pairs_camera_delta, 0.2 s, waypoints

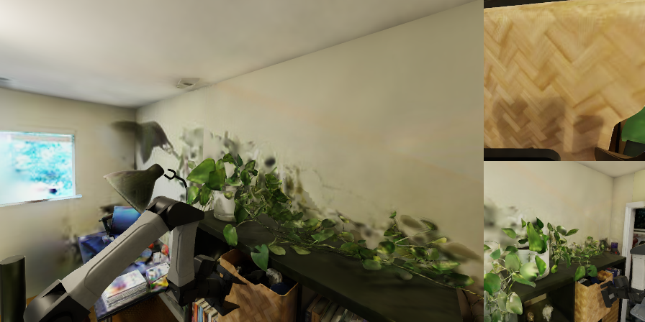R -5 484 700, 64 42 64, 34 -90 26, 74. Camera 417, 4 -100 -6

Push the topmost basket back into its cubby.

position x=+10 y=+2 z=+26 rotation rx=+2.0 ry=-2.4 rz=+0.3 grip=-1
